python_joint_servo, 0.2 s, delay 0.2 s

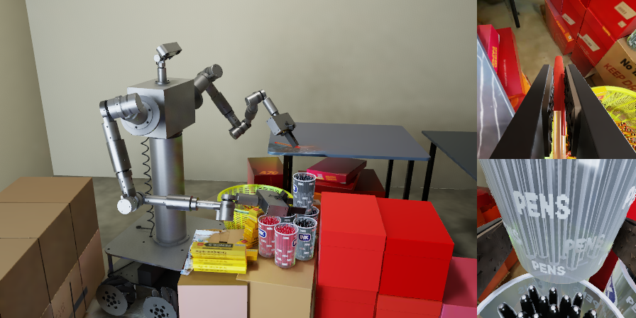R joints 111 -101 -81 -75 70 31 -63, 645 -177 663, 78 57 -26, 59 -81 0, 75. L joints 58 91 -69 -117 -13 90 -36, 528 237 784, 64 -24 -73, -30 -95 5, 6. Camera 946 -1671 1414, -33 88 -34, 94 35 0
right.servo_j([1.934, -1.768, -1.418, -1.304, 1.215, 0.548, -1.092])
right.gripper.move(0.075)
left.servo_j([1.005, 1.585, -1.200, -2.035, -0.222, 1.574, -0.631])
left.gripper.move(0.006)

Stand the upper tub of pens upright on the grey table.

right.gripper.move(0.035)
left.servo_j([1.014, 1.486, -1.376, -1.935, -0.331, 1.514, -0.510])
left.gripper.move(0.000)
